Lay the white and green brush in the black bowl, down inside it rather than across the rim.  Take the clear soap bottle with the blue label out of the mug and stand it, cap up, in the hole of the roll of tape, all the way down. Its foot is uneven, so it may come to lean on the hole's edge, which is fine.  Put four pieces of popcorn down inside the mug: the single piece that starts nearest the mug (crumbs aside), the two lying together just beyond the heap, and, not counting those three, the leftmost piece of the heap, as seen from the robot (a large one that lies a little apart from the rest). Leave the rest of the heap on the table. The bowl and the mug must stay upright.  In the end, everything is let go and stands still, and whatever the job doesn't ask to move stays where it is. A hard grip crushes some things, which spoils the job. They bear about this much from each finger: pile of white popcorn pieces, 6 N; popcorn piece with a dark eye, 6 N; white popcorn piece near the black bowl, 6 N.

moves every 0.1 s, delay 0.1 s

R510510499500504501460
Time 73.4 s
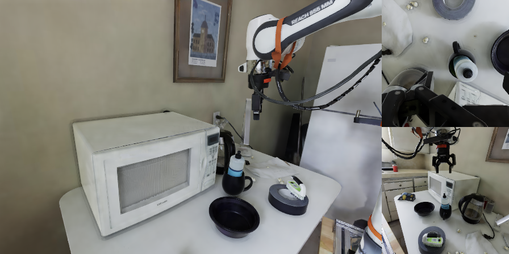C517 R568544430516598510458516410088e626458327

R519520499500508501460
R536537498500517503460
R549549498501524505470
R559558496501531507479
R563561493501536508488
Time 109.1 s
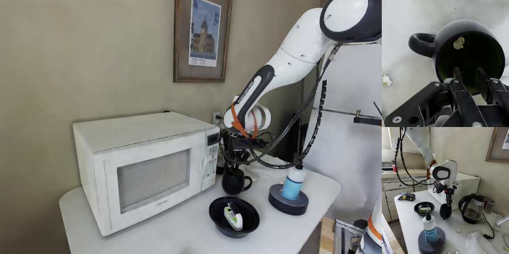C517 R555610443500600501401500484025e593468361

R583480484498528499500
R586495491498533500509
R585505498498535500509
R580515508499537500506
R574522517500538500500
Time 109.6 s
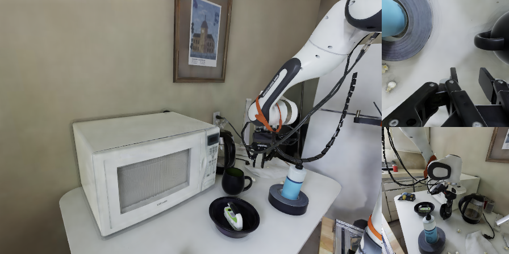C517 R585606444501600500402501520035e604464358

R569529524500537500500
R567535530500536499500
R563536534500532498500
R560536537499528497500
R548530532499521497500
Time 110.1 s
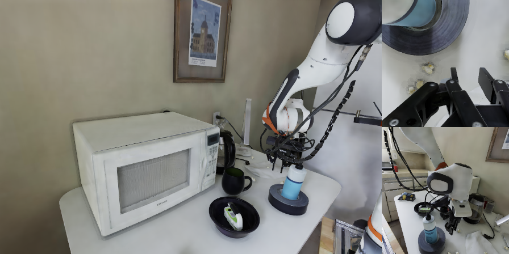C517 R612615452498600500420499560034e604469367

R536525527500515498500
R518516517500509499500
R506509510500505500500
R500503506
R497500503
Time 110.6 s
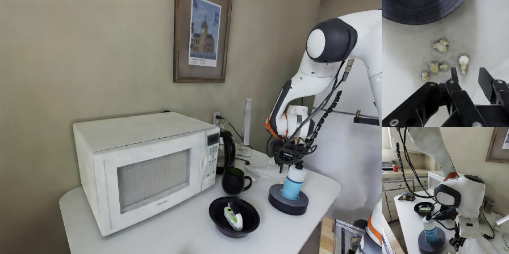C517 R624623459501600499431501572034e602476378

R498499502
hold
hold
hold
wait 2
R499509499499495500493
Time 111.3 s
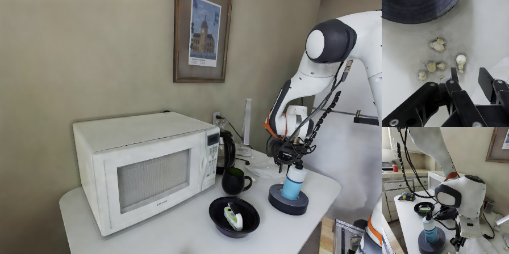C517 R623622459500600500432500573034e601477379

R499519498499490500493
R500528499500488500495
R502535500500489499500
R504532502501492499500
R504528503501494498500
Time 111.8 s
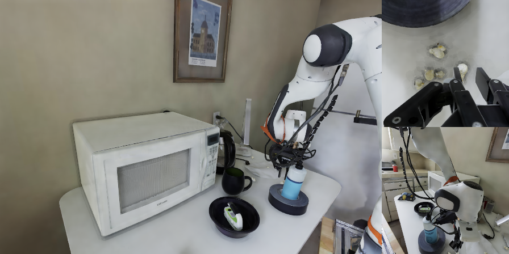C517 R622629458499600499426500567026e602479382

R504521504501496499500
R503516504501497499500
R503509504501497499500
R503505504501497499500
R503502503502497499500
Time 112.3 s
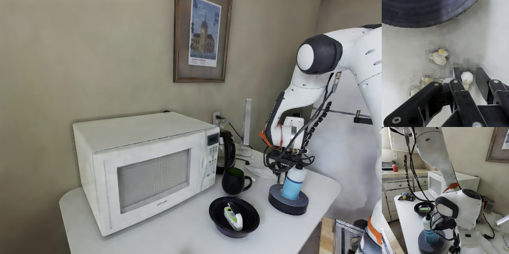C517 R622636458500600498425501566026e601484387

R502501503
R503501502
R503501501
R503501500
R502501499
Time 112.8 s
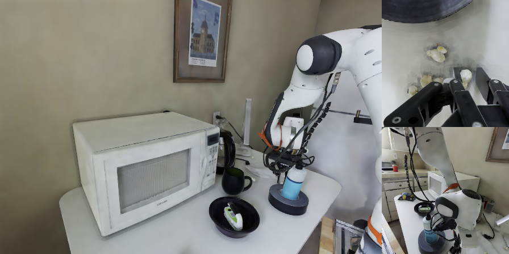C517 R623636459500600499423501564026e601484387

hold
hold
hold
hold
hold
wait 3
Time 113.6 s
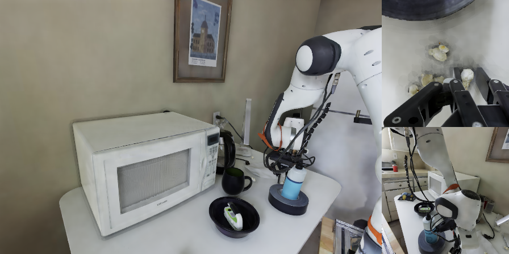C517 R623637459501600500423501564026e601484387

hold
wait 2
R499499500500500501487
R499499500500500501487
R499499500500500500491
hold
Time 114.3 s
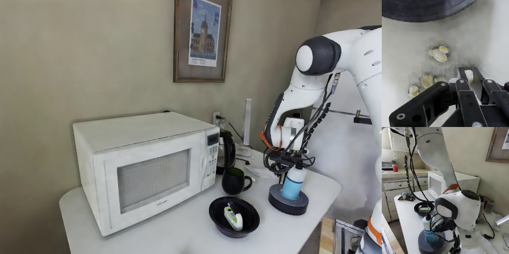C517 R623637459501600500423501564014e601484387

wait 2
R497487499500499500500
R494475498500498500500
R477461493499492500500
R462452485499487500500
R444447476498481500500
R435447470497477500500
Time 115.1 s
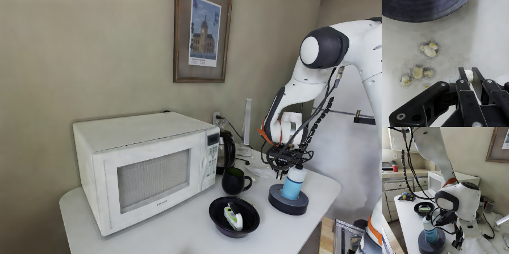C517 R617628460501600502417500556014e600479381

R431449466497474500500
R432451465497472500500
R433456466497471499500
R434460466497471499500
R432468467497471499500
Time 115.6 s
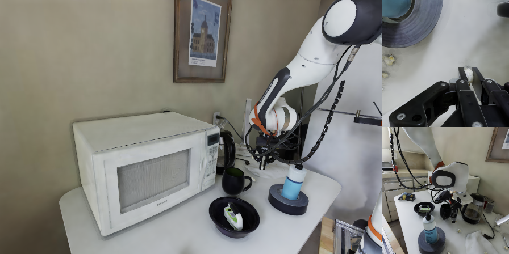C517 R588611452500600502402499522014e600468365

R430474468497471499500
R433483470498474498500
R437489473498477497500
R451495480498483497500
R463498487498487497500
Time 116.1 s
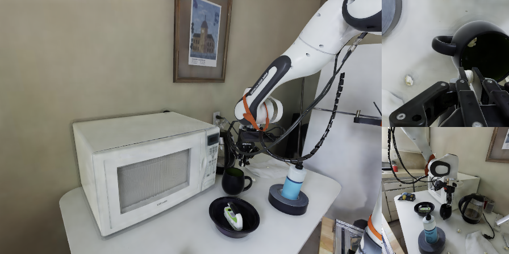C517 R560603441498600502401498489014e600465356

R481499496498492497500
R494500502498496496500
R502501504498498496500
R503501505498499496500
R503502505498499496500
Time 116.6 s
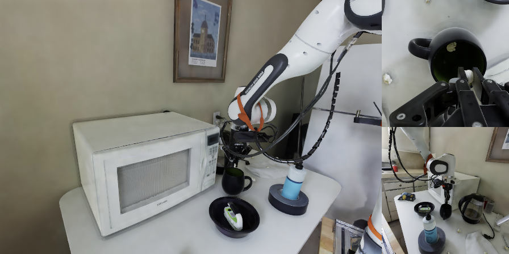C517 R552602438497600502402498481014e598465355

R503502505498499496500
R503502506498500497500
R502503505
R502503504
R501502502
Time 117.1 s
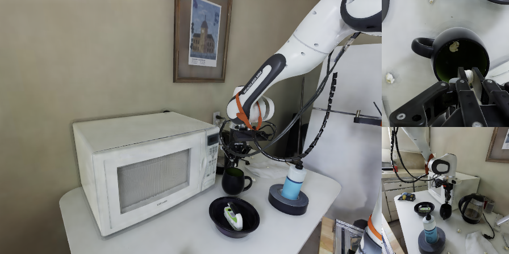C517 R553602439500600499402500480014e597465356

hold
R499499498
R499498498
R499498498
R500498498
